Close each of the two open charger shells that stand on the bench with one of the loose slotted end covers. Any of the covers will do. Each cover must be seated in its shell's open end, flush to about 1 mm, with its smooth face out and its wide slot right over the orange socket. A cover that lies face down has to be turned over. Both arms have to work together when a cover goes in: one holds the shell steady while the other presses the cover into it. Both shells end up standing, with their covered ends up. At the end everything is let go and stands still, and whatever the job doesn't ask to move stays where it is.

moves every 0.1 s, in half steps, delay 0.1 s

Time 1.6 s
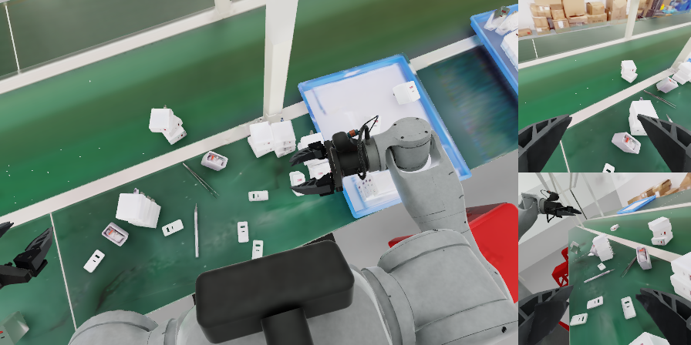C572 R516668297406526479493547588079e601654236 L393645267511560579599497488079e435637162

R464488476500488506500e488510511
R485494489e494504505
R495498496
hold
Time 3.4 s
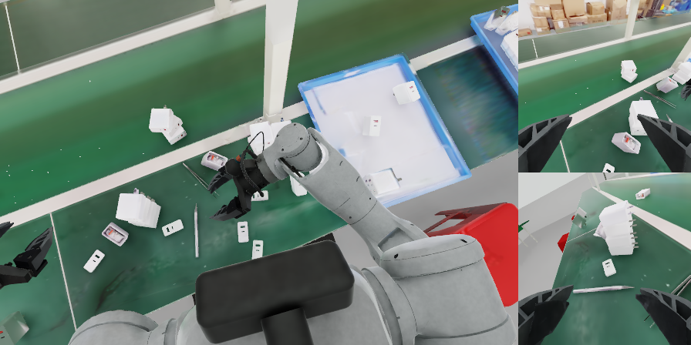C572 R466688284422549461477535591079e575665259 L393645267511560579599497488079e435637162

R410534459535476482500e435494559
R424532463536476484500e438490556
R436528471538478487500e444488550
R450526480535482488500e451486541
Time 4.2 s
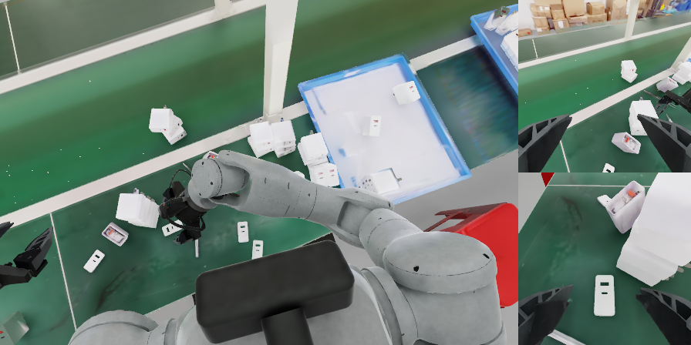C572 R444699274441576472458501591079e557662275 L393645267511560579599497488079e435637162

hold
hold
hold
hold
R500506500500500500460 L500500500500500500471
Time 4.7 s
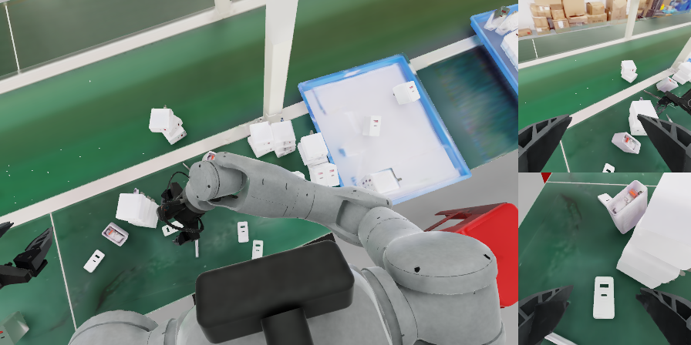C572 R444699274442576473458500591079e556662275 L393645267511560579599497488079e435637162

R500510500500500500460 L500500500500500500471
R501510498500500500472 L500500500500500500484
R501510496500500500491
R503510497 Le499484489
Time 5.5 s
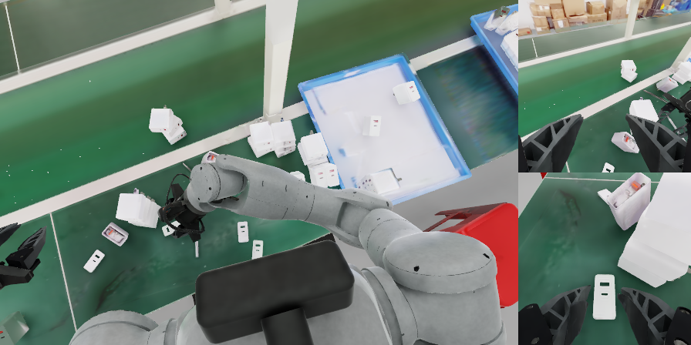C572 R444702274441576473458500591038e557662274 L394645267511560579599497488051e435635160

R503508499e496508486
R503510499e497508484
R499504497
R498504499 Le499486491
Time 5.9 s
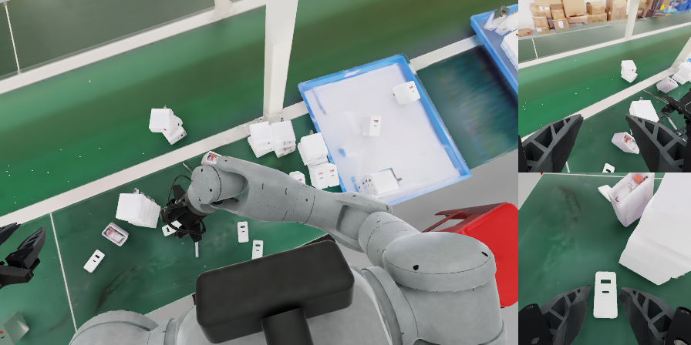C572 R444703274442577473458500591038e557663272 L393645267511560579599497488051e434634160

R500506500 Le499486491
R500506500
R499506502
R499504502
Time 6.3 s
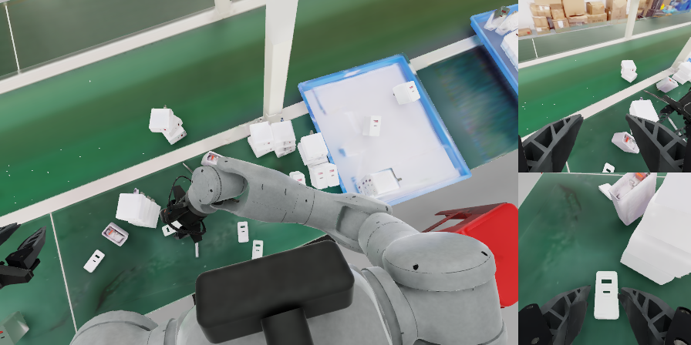C572 R444704274442577473458500591038e557663272 L393645267511560579599497488051e434633159

hold
hold
hold
hold
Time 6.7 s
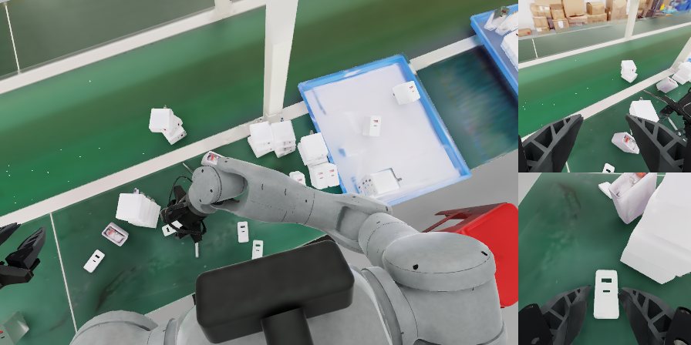C572 R444705274442577473458500591038e557663272 L393645267511560579599497488051e434633159

R500500500500500500480
R500500500500500500480
R500500500500500500489
R500500500500500500495
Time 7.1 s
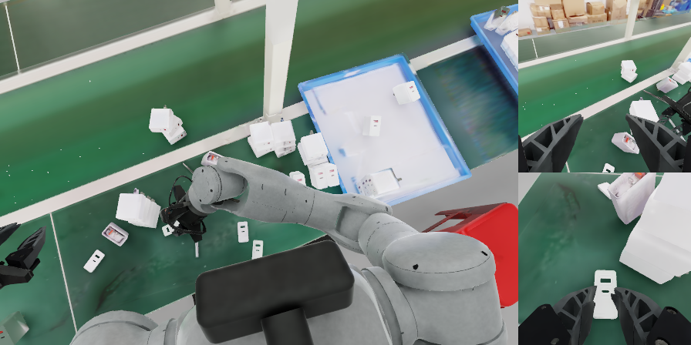C572 R444705274442577473458500591023e556663272 L393645267511560579599497488051e434633159

R500500500500500500495
R500500500500500500495
R500488500500500500505
R500476500
R499468502
R499476502
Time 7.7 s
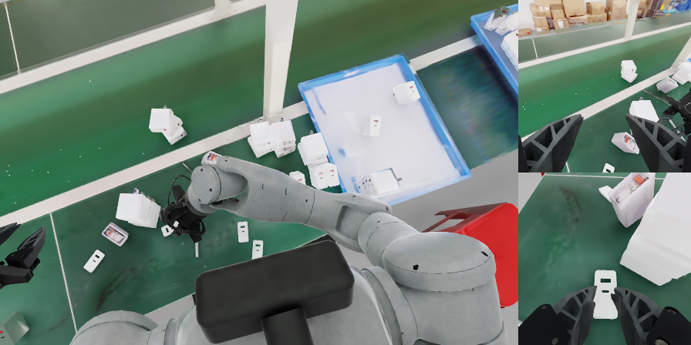C572 R444701274442577473458500591023e556663272 L393645267511560579599497488051e434633159

R499488502
R501496503
hold
hold
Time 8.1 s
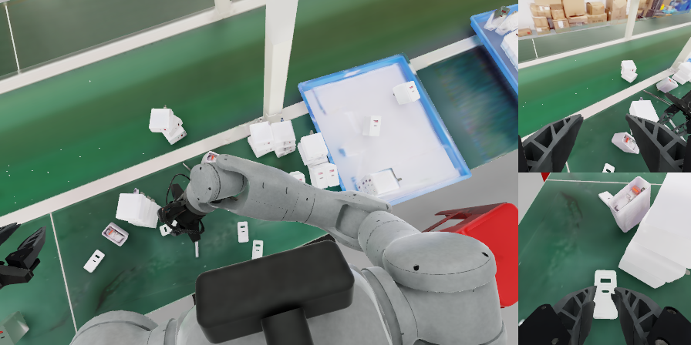C572 R444700274442577473458500591023e556663273 L393645267511560579599497488051e432633160

L503502509503506499500e490502505
L510508535507524498500e459504523
L520520563509544499500e425506545
L525536575506558500500e402500565
L524548569501566503500e393486579
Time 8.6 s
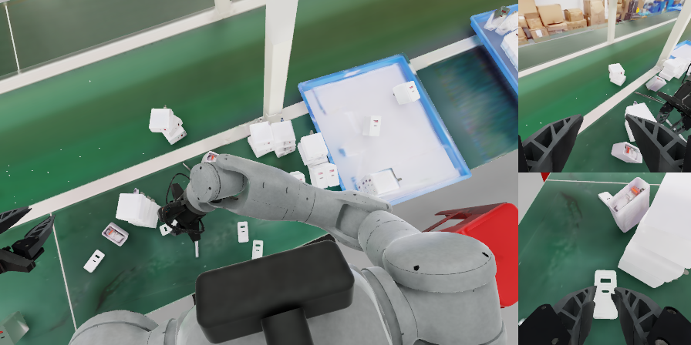C572 R444700274442577473458500591023e556663273 L398648278534556575591499459051e421632168

L516558549495564509500e398474583
L502560526489556513500e417464577
L491552510488544513500e436464564
L485534500489526509500e462474540
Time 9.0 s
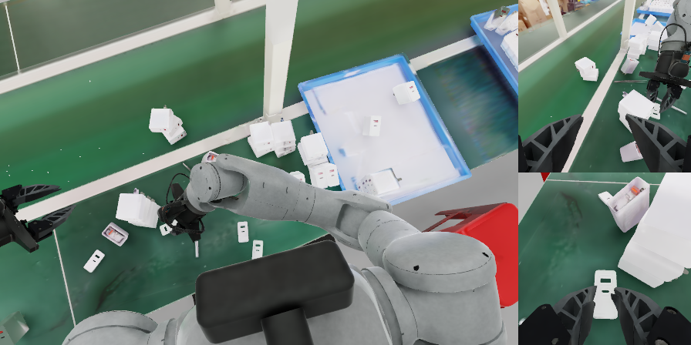C572 R444700274442577473458500591023e556663273 L399659284557564553566503425051e405627181

L492516498494510505500e486490517
L498504499
hold
hold
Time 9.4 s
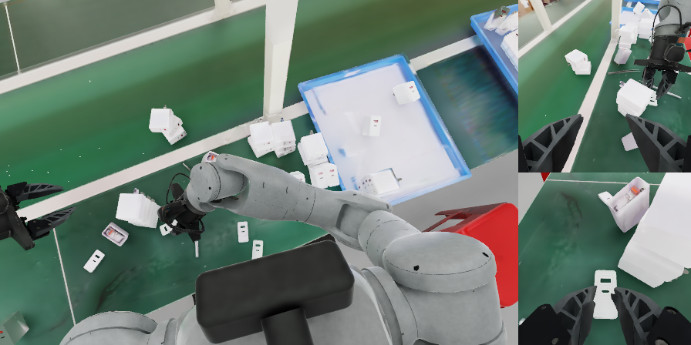C572 R444700274442577473458500591023e556663273 L398661284558566549563503422051e400624185

hold
L501504503499502502500e497496503
L503512509499510510500e488484511
L507522517500524521500e476466524
L514534523499536529500e466450535
L517540524500544534500e462436547
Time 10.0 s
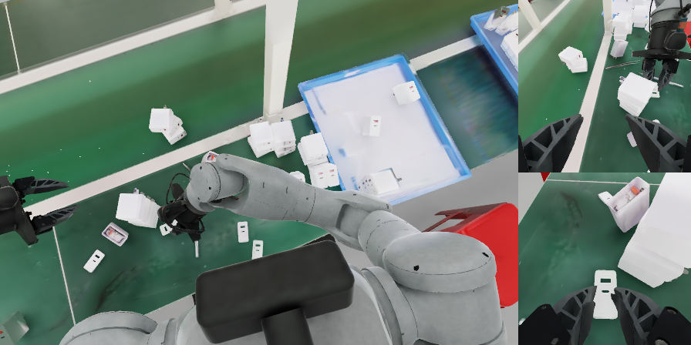C572 R444700274442577473458500591023e556663273 L400665288555573540548511413051e396617190

L521546519499552535500e462424555
L523552507497558535500e467414565
L523554493495562530500e473408571
L520552477492564527500e484408577
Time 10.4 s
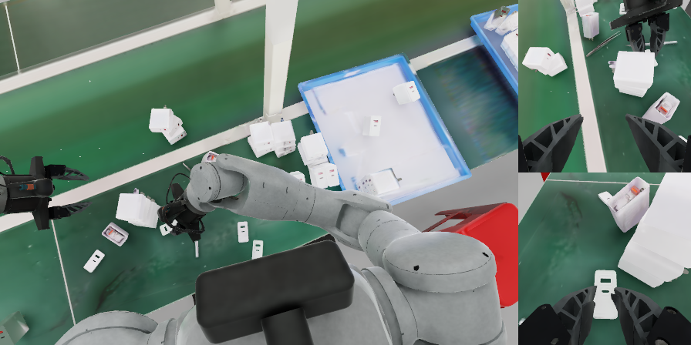C572 R444700274442577473458500591023e556663273 L404674291547586519504519402051e390601203

L515548465489564522500e494408580
L503536451486562519500e502408578
L497526444483554514500e513420573
L493520441483544507500e517432564
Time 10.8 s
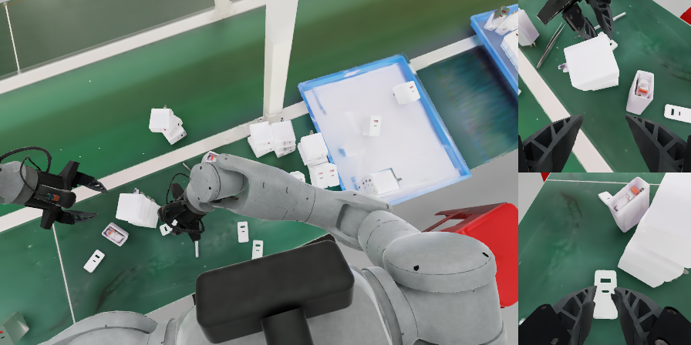C572 R444700274442577473458500591023e556663273 L406681283538592492459510409051e390584217

L490512446482534505500e519446554
L487504456484524503500e516462541
L491502474491512501500e510478522
L495502488e504492508
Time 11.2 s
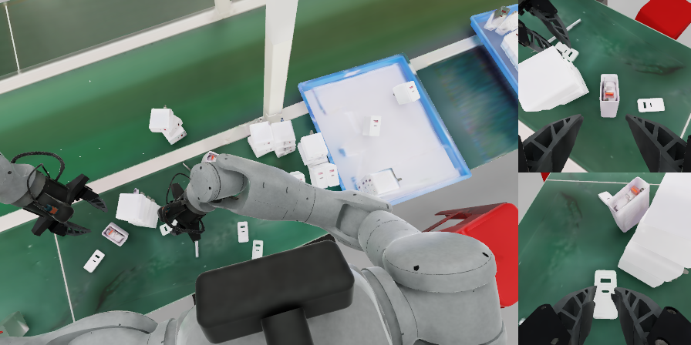C572 R444700274442577473458500591023e556663273 L404682274534591477443500418051e392575226

L499502496
hold
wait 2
L506530495e496514505
L517584486e489542513
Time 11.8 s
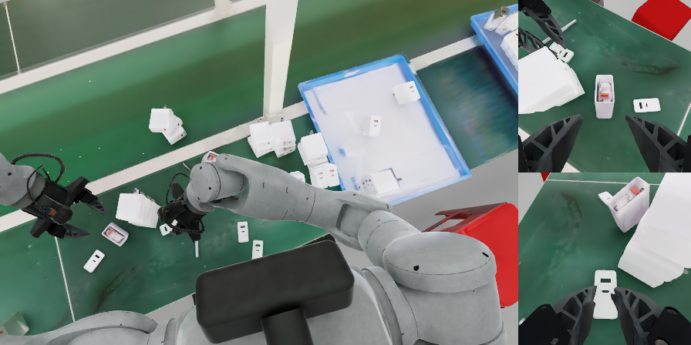C572 R444700274442577473458500591023e556663273 L404684274533592477442500418051e392576228

L524596476500500500500e488550513
L519552481e494528505
L510512495
hold
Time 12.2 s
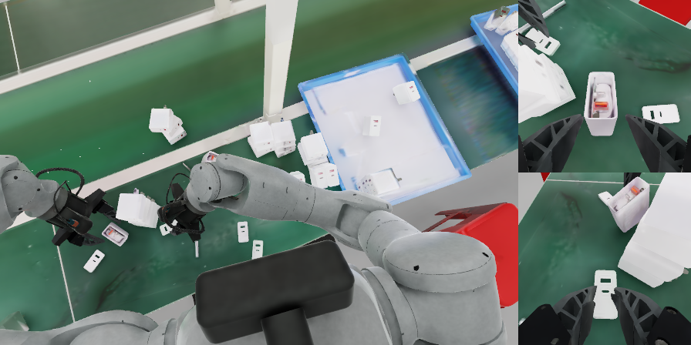C572 R444700274442577473458500591023e556663273 L407696271533592477442500418051e391581229

hold
hold
L500500500500500500464
L500500500500500500464
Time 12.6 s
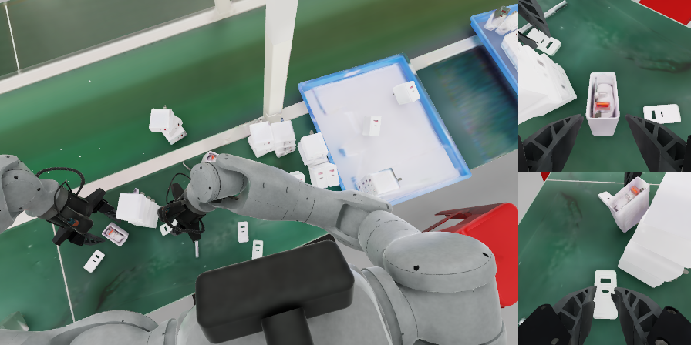C572 R444700274442577473458500591023e556663273 L407696271533592477442500418037e391581229

L500500500500500500478
L500500500500500500487
L500500500500500500487
L500500500500500500487
L500488500
L500476500
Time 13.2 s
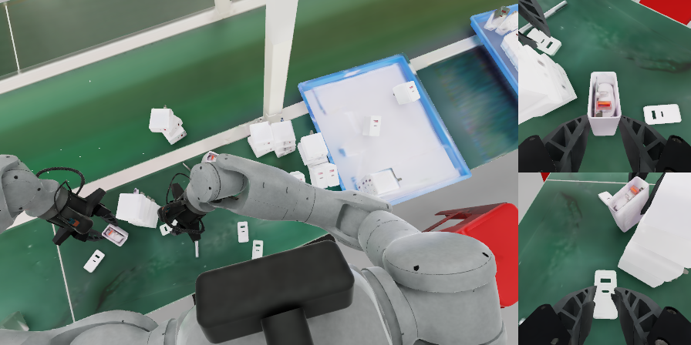C572 R444700274442577473458500591023e556663273 L407696271533592477442500418028e391581229

L501482503
L501494503
hold
hold
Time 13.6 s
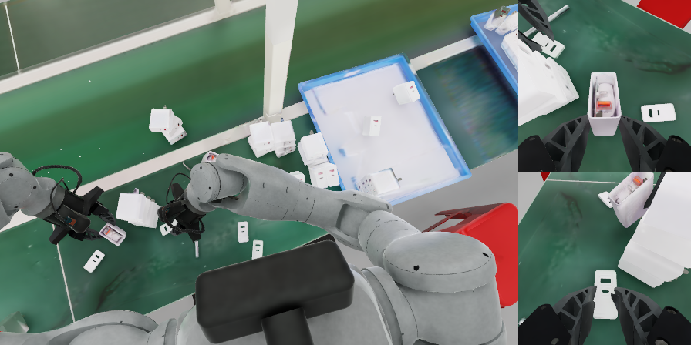C572 R444700274442577473458500591023e556663273 L407693271533592477442500418028e392578229

hold
L505498483494498498490e506488508
L506496447482490498490e517460526
L498490422473482504490e530438539
L487488429479484508490e528446530
L486492464490494505490e515474513
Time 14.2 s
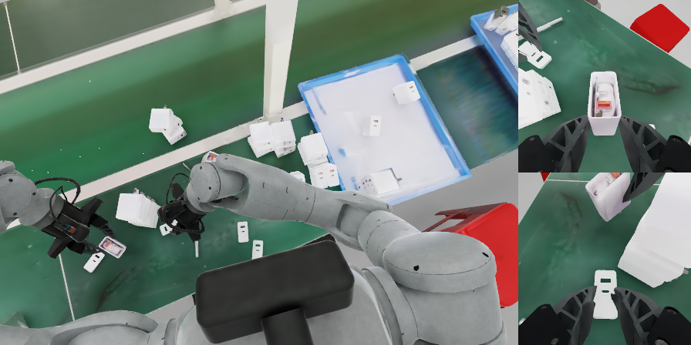C572 R444700274442577473458500591023e556663273 L408692259535588468451488414028e395572233

L495498490
hold
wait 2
L508500501501494498490e501496498
L534502498505478497490e504488489
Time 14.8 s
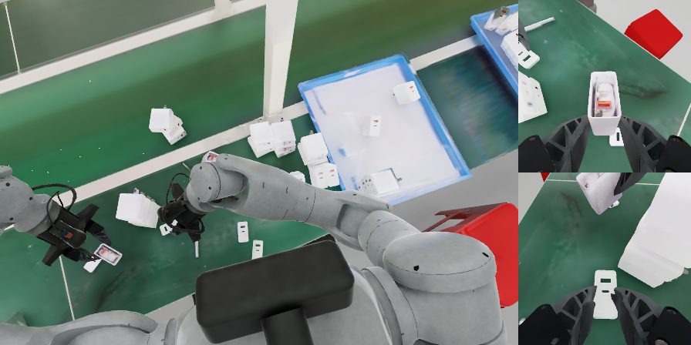C572 R444700274442577473458500591023e556663273 L408692258535588468452487413028e396569233

L560504496509458497490e505476477
L576504493510442495490e508468467
L574504490511432497490e509466459
L563502486510426503490e511466451
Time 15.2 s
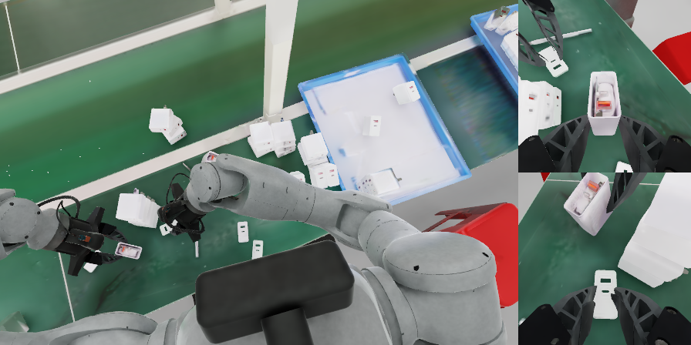C572 R444700274442577473458500591023e556663273 L422693259545589493492497400028e397564228

L550500480505428506490e512468449
L537500476502438507490e513474454
L525498474500452506490e510482461
L515496480499470504490e508488475
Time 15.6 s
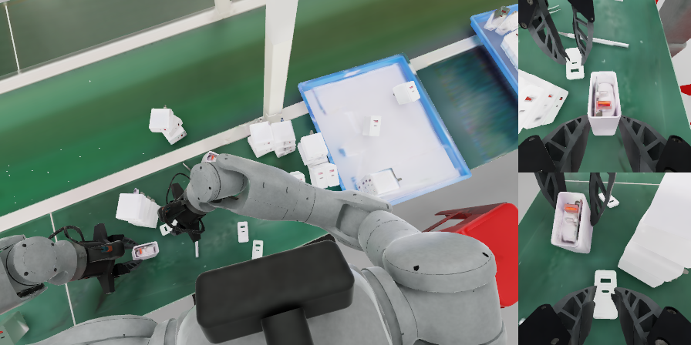C572 R444700274442577473458500591023e556663273 L429694256538591515537500407028e399559220

L507498492499488502490e504494489
hold
hold
hold
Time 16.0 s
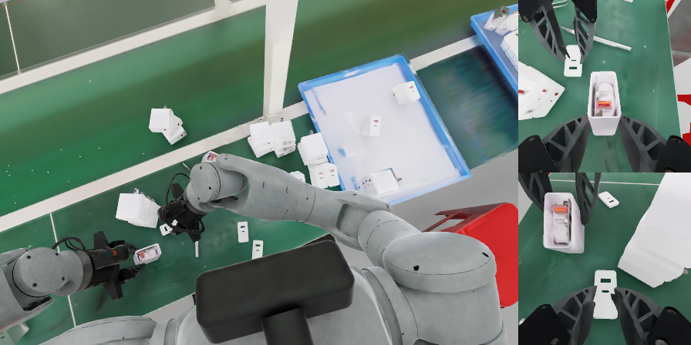C572 R444700274442577473458500591023e556663273 L430693254536592517542500409028e400559217

hold
L500506500e496508501
L500520500e487520500
L500524500e485526501
L500512500e491514501
hold
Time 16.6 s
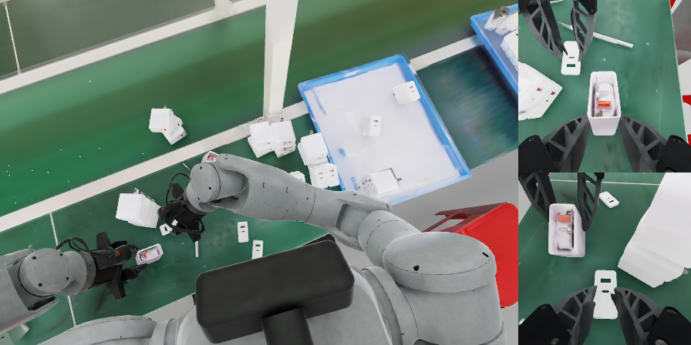C572 R444700274442577473458500591023e557663273 L430696254536592517543500409028e398561217

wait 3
R497488497497500510500e509504490
R496460492491500529500e533514468
R502438494489504543500e553518452
R508448501491506535500e547514456
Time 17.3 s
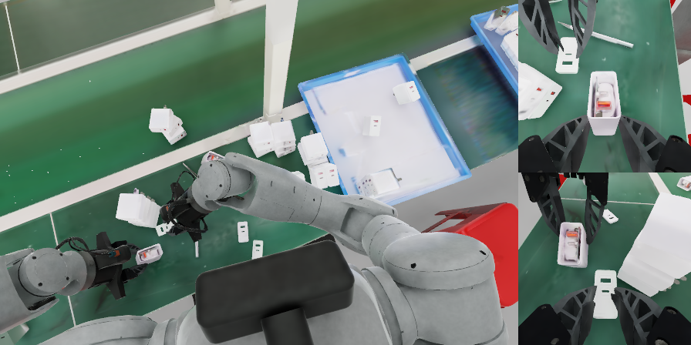C572 R443691273428563470458496591023e560664269 L430696254536592517543500409028e398561217

R508480501495504515500e524506476
hold
hold
hold
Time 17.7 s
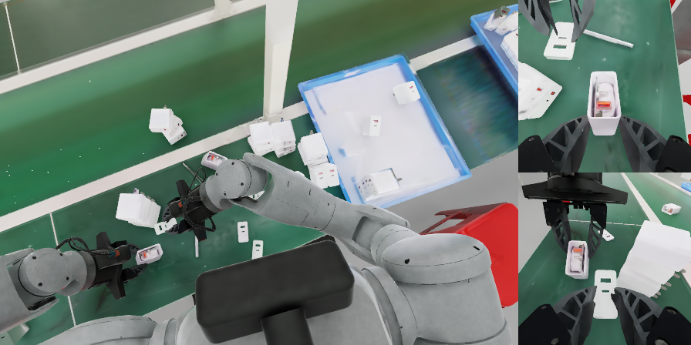C572 R444689273424557470460495592023e565666264 L430696254536592517543500409028e398561217

hold
R489500469495496509500e502504486
R472492409481490527500e508512456
R472492390474490529500e510514449
R489502436483496514500e506508468
R497504482
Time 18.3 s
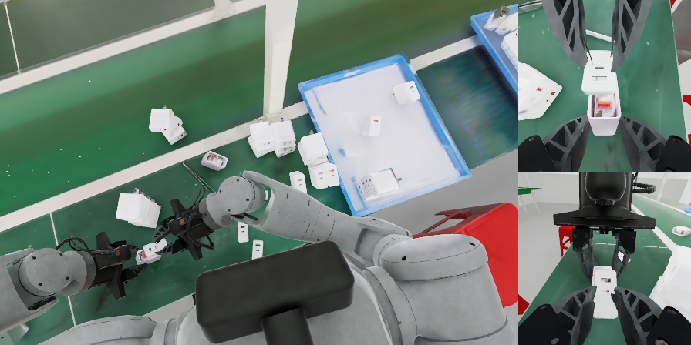C572 R440687258417540460456499590023e566667259 L430696254536592517543500409028e398561217

hold
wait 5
R493500496e493500502
R483504495e482502503
R480506496e480502502
